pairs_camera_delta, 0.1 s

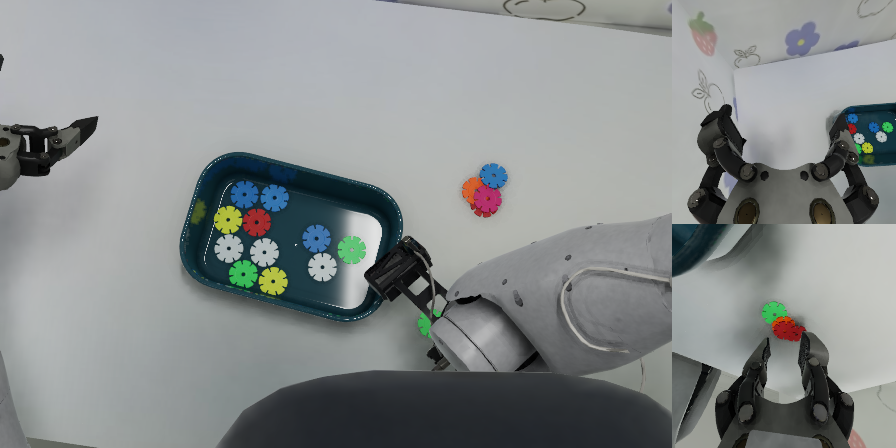R 145 126 980, 0 14 99, 74 -66 10, 40. L -304 -126 842, 25 -65 71, 95 31 -4, 121. Camera 1020, 0 -19 -98

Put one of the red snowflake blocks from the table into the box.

R: position x=+0 y=+0 z=+1 rotation rx=+0.0 ry=-0.2 rz=-0.9
